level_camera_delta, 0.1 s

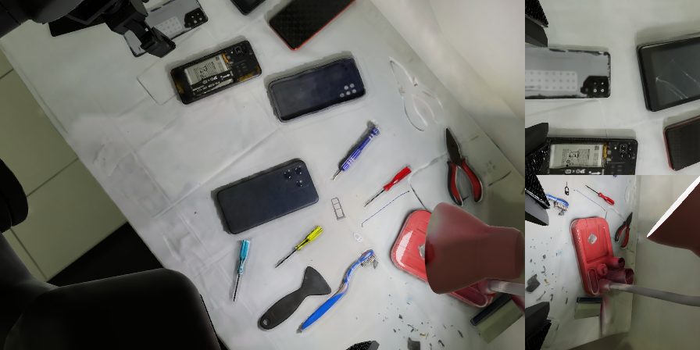R 210 895 -144, 57 54 62, 73 1 -68, 82. L -183 976 430, 32 93 17, 48 0 -88, 82. Camera 1022, 0 99 15, 100 0 0

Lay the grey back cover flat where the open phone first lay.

L485503508499499501500
